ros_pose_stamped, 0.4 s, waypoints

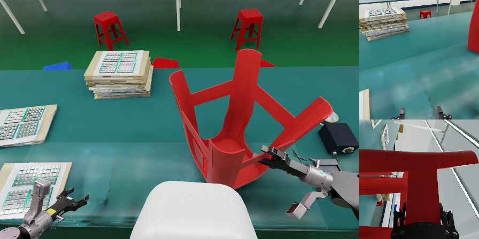R 328 -225 361, 40 91 15, -18 -8 98, 64. L 261 444 144, 77 -28 -57, -35 -94 -1, 71. Camera -2 8 941, 63 4 -78, 3 -100 -3
right_pose: {position: {x: 0.3277, y: -0.2250, z: 0.3608}, orientation: {x: 0.091, y: 0.646, z: 0.730, w: 0.206}}
right_gripper: {position: 0.0643}
left_pose: {position: {x: 0.2611, y: 0.4439, z: 0.1439}, orientation: {x: 0.872, y: -0.160, z: 0.455, w: 0.078}}
left_gripper: {position: 0.0706}

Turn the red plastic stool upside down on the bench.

right_pose: {position: {x: 0.3213, y: -0.2270, z: 0.3556}, orientation: {x: 0.091, y: 0.640, z: 0.735, w: 0.206}}
right_gripper: {position: 0.0239}
